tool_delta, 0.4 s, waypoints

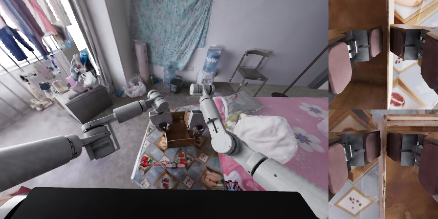R 248 803 482, -7 99 -11, -99 -8 -8, 18. L 19 806 553, 19 97 12, -98 20 -7, 18. Base. Camera 894, 0 70 71, 100 0 0

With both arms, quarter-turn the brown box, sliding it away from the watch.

R508512502498502510532 L488497498501497510532 B500500500
